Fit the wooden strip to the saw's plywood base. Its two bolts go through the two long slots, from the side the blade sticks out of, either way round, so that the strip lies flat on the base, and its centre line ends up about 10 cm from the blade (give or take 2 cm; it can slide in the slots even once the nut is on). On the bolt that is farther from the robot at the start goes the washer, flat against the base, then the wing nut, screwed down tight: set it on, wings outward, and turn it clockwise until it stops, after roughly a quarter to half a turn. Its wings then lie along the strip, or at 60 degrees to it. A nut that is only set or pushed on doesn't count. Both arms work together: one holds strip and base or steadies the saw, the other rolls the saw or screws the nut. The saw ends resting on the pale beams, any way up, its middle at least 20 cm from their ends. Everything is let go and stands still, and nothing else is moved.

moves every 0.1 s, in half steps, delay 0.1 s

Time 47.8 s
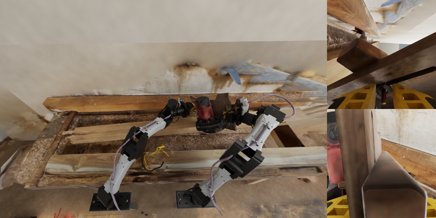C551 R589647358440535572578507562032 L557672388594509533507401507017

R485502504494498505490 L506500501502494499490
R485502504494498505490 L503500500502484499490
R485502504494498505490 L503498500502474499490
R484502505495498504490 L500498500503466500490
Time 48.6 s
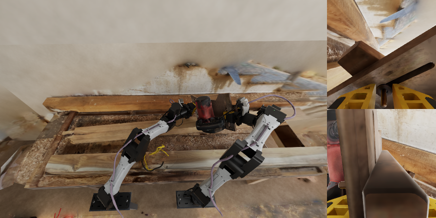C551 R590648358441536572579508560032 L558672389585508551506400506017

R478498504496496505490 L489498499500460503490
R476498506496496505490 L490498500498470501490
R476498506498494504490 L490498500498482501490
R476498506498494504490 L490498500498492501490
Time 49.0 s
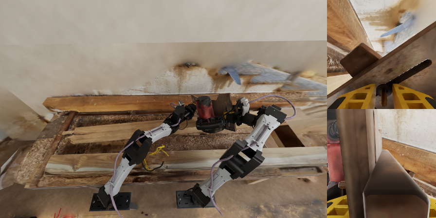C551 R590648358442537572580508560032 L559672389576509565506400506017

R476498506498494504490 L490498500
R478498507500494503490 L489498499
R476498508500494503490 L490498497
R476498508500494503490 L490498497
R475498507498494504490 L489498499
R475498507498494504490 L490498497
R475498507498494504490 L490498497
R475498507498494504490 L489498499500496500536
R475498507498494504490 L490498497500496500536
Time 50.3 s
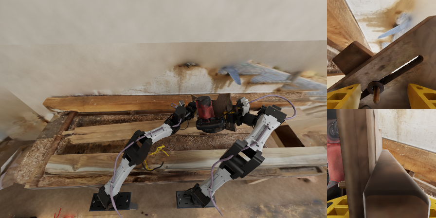C551 R590648357442537572580508560032 L559671388575508566505400506051

R475498507496494505490 L489500506
R475498507496496505490 L489488509
R476498508498496504490 L489486509
R475498507496496505490 L491486507
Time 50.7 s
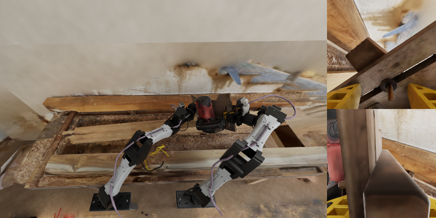C551 R590648357441537572579508560032 L559673387575510565507401508051

R475498507495496506490 L494488505
R476498508496496505490 L497494502
R478498507496496505490 L497500502
R476498508496496505490 L497502502
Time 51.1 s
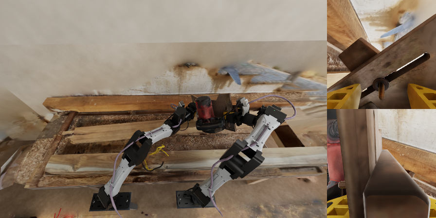C551 R590648357442537572579507560032 L559671387575509566506400507051

R476498508496496505490 L497504502
R476498508496496505490 L498504501
R478498507496496505490
R478498507496496505490
R476498508496496505490
R476498508496496505490 L487494490501502502500
R476498508495496506490 L475488481500504503500
R478498507495496506490 L461480472504506505500
R478498507496496505490 L454472470506510505500
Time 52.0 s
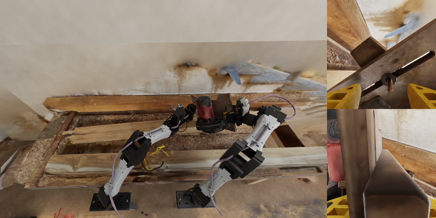C551 R590648357442537572579507560032 L556673385574513566509401509051

R476498508496496505490 L454480473511518511485
R476498508496496505490 L458494475516526518485
R476498508496496505490 L463510478520534525492
R478498507496496505490 L467518477523540530500
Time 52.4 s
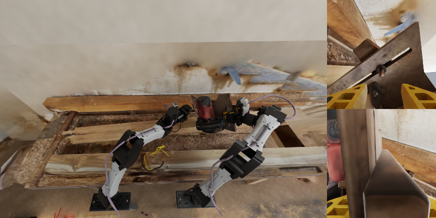C551 R590648357442537572579507560032 L547669382577514562514401506037

R478498507495496506490 L472518474524544532500
R476498508496496505490 L475514471526546533500
R476498508496496505490 L476510468527548532500
R476498508496496505490 L476508468532550531500
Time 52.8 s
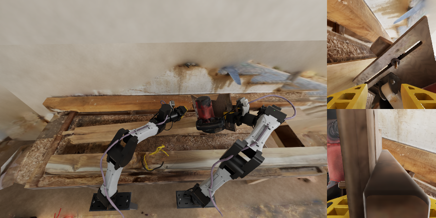C551 R590648357442537572579507560032 L540673380583525549530405496036

R478498507495496506490 L474506470532550531500
R478498507495496506490 L472506471532550528500
R476498508496496505490 L474494477535552526500
R478498507496496505490 L475478481540552522500
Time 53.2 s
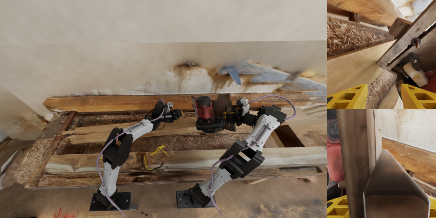C551 R590648357442537572579507560032 L532681376586540532546413485036

R478498507495496506490 L476466486543552520500
R476498508496496505490 L476468488543552520500
R476498508496496505490 L477470490543554517500
R476498508495496506490 L478476494545554516500
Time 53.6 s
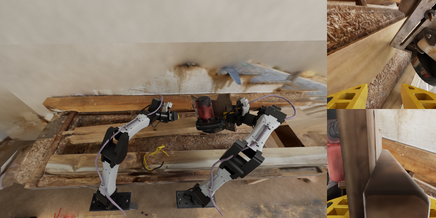C551 R590648357442537572579507560032 L525682372584552517555423468036

R476498508495496506490 L475492497542552518500
R478498507496496505490 L473510498539552521500
R478498507496496505490 L474528502537552522500
R476498508496496505490 L474540505534552522500
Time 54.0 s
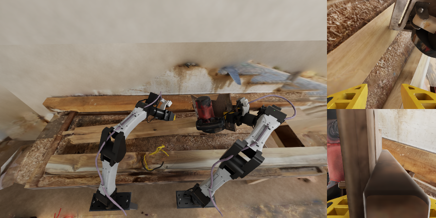C551 R590648357442537572579507560032 L518677368578562505554436446036

R476498508496496505490 L471542508534550522500
R476498508495496506490 L469542512536548523500
R478498507495496506490 L466540511534548524500
R476498508496496505490 L466542511532548526500
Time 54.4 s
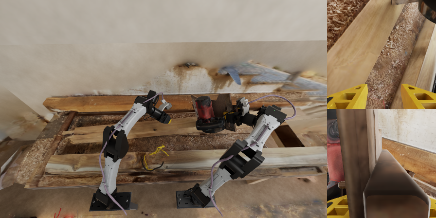C551 R590648357442537572579507560032 L512680365569573495548449429036

R478498507496496505490 L464548513531548527500
R476498508495496506490 L461550512531546527500
R476498508496496505490 L459552512529546528500
R478498507496496505490 L456552509526546530500
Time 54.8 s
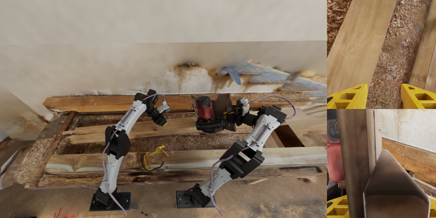C551 R590648357442537572579507560032 L505682362555583491538465414036

R478498507495496506490 L456552509526546530500
R476498508496496505490 L455554507523544530500
R478498507496496505490 L455552504520542530500
R478498507495496506490 L458548497514538527500
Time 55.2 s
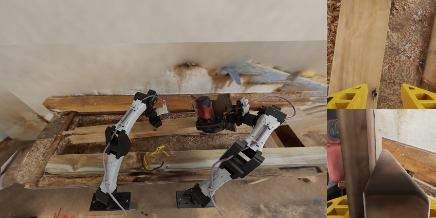C551 R590648357442537572579507560032 L497686362540591493523483404036

R476498508496496505490 L464538495511532524500
R478498507496496505490 L478522497509524515500
R476498508495496506490 L484514495507520512500
R476498508495496506490 L488506497509520508500
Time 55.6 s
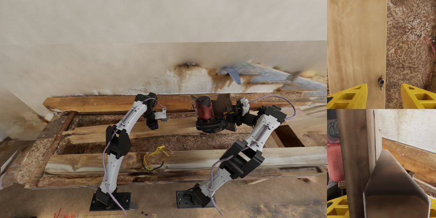C551 R590648357442537572579507560032 L491692361527596492512489401036

R478498507496496505490 L489504496509520508500
R476498508496496505490 L489506496509518508500
R476498508496496505490 L490508497509518508500
R478498507495496506490 L492508496506518508500
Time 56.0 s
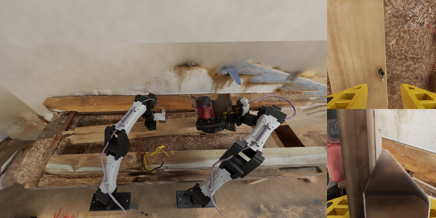C551 R590648357442537572579507560032 L488692360521598494506493400036

R476498508495496506490 L498506497504514505500
R476498508496496505490 L502506499504510502500
R478498507496496505490 L506504498502508499500
R478498507495496506490 L507502499502506499500
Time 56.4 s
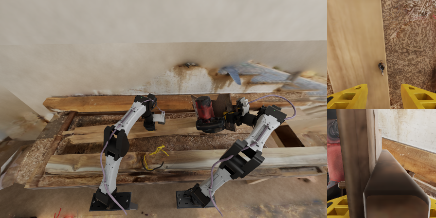C551 R590648357442537572579507560032 L486693360517598496502495400036

R476498508495496506490 L510502500
R476498508496496505490 L510500500
R476498508496496505490 L510500500
R478498507495496506490 L508502501
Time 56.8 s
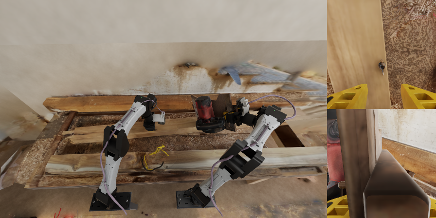C551 R590648357442537572579507560032 L486693360517598496501496400036

R476498508495496506490 L508500501
R476498508496496505490 L507500499
R478498507496496505490 L506500501
R478498507495496506490 L504500502
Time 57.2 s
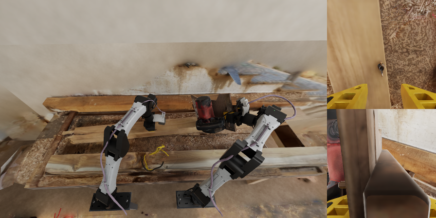C551 R590648357442537572579507560032 L486693360517598496499496400036

R476498508495496506490 L504500502
R478498507496496505490
R478498507496496505490
R476498508495496506490
R476498508495496506490
R478498507496496505490
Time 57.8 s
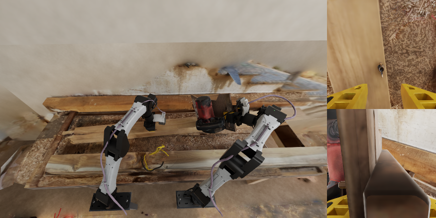C551 R590648357442537572579507560032 L487693360518598496499496400036

R478498507496496505490
R476498508496496505490 L500504500
R476498508495496506490 L500504500
R478498507495496506490 L500504500
R478498507495496506490 L500504500
R478498507496496505490 L500504500
R478498507496496505490 L499504498
R476498508496496505490 L499504498
R476498508496496505490 L503516500498500501489
R478498507495496506490 L506528501498500501489
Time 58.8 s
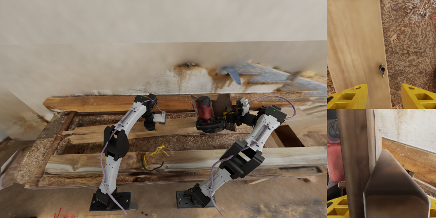C551 R590648357442537572579507560032 L487693361518598497499497400033

R478498507495496506490 L504538499497500500495
R476498508496496505490 L501546492492500503500
R478498507496496505490 L496542485491498505500
R478498507495496506490 L496540485491498505500
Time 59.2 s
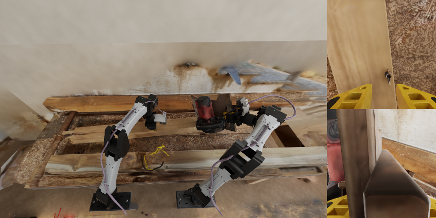C551 R590648357442537572579507560032 L489695362520598499498500400026

R476498508495496506490 L495540484491498505500
R476498508496496505490 L493538485491498505500
R478498507496496505490 L493538485491498505500
R478498507495496506490 L493538485492498503500
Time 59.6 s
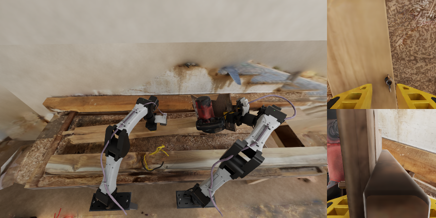C551 R590648357442537572579507560032 L489698362520598499498499400026

R476498508495496506490 L492538483492498503500
R478498507496496505490 L491530482491498505500
R478498507496496505490 L492518483492498503500
R478498507496496505490 L493514488494498502500
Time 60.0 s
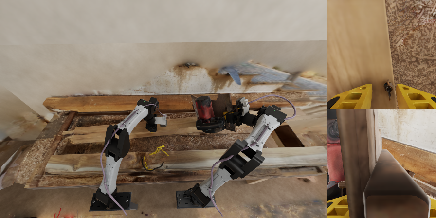C551 R590648357442537572579507560032 L489701362519598498498499400026

R476498508495496506490 L493514488494498502500
R476498508495496506490 L493514488494498502500
R478498507495496506490 L493514488494498502500
R478498507496496505490 L494510489494498502500
R478498507496496505490 L495504494
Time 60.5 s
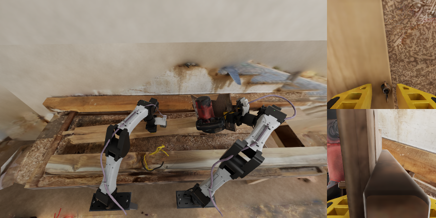C551 R590648357442537572579507560032 L489702361519598497498497400026

R476498508495496506490 L495504494
R476498508495496506490 L496504495497498502474
R478498507495496506490 L495504494497498502474
R478498507496496505490 L496504495498498501490
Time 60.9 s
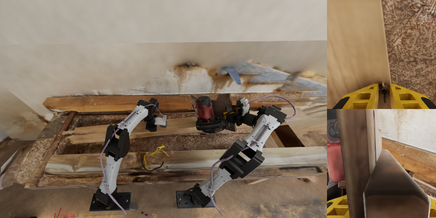C551 R590648357442537572579507560032 L489702361519598496498497400011

R478498507496496505490 L498504497498498501490
R478498507495496506490 L496504495498498501490
R476498508495496506490 L498490497
R476498508496496505490 L498474497
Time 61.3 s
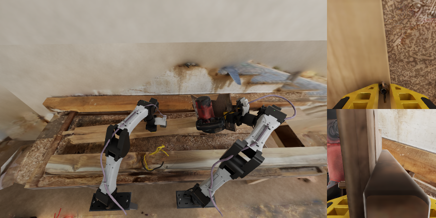C551 R590648357442537572579507560032 L489702361519598496499496400011

R478498507496496505490 L500460500
R478498507495496506490 L503446510
R476498508495496506490 L509452521510500497490
R476498508496496505490 L509470521509500495490
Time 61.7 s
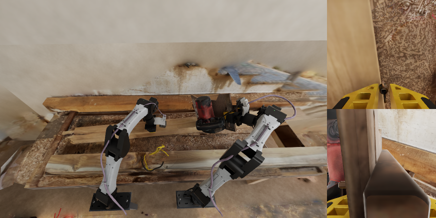C551 R590648357442537572579507560032 L488698358517598493500493400011

R478498507496496505490 L506484518508500497490
R478498507495496506490 L505488514506502498490
R476498508495496506490 L505488514
R476498508496496505490 L505488514506502498490
